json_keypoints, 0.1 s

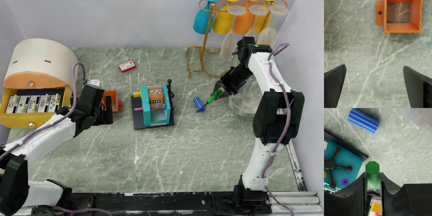R 377 -242 138, 11 29 -95, -70 -65 -28, 15. L 303 217 100, 66 8 -75, 8 -100 -3, 86. Camera -180 3 960, 52 -4 -85, -2 -100 3
{"right": {"points": [363.6, -277.1, 252.4, 389.0, -230.3, 143.4, 364.1, -253.5, 133.4]}, "left": {"points": [224.4, 207.7, 189.4, 307.6, 164.2, 97.8, 299.2, 269.7, 101.2]}}

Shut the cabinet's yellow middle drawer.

{"right": {"points": [362.1, -317.0, 269.6, 383.9, -269.9, 160.9, 377.2, -287.3, 153.8]}, "left": {"points": [149.9, 245.3, 203.1, 229.7, 199.6, 110.5, 224.1, 302.3, 112.0]}}
